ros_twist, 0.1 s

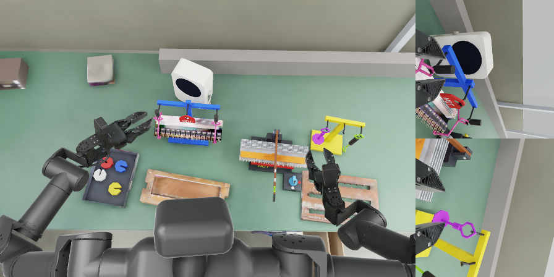R 406 -443 179, 91 -1 -42, 8 -97 21, 46. L 513 184 223, 64 -74 -20, -76 -66 2, 31. Camera 0 -30 1278, 38 -1 -92, 1 -100 1

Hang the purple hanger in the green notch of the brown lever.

right_twist: {linear: {x: 0.096, y: -0.073, z: 0.032}, angular: {x: 0.46, y: 0.30, z: -0.66}}
right_gripper: {position: 0.046}
left_twist: {linear: {x: 0.000, y: 0.000, z: 0.000}, angular: {x: 0.00, y: 0.00, z: 0.00}}
left_gripper: {position: 0.032}
